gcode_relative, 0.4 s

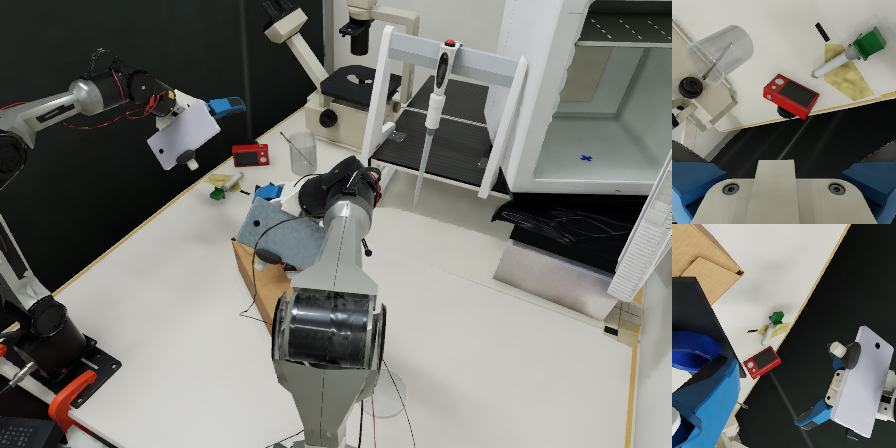R 331 16 211, 25 69 -68, -40 71 58, 40. L 518 300 179, 64 -2 -77, -59 63 -51, 121. Camera -208 -416 820, 63 35 -69, 48 -88 -1

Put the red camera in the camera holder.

T1 G91 G1 X-5.7 Y-9.0 Z-9.1 A-7.0 B-6.1 C6.2 S28.7
T2 G91 G1 X36.2 Y8.3 Z-33.0 A10.6 B2.9 C-1.2 S121.7
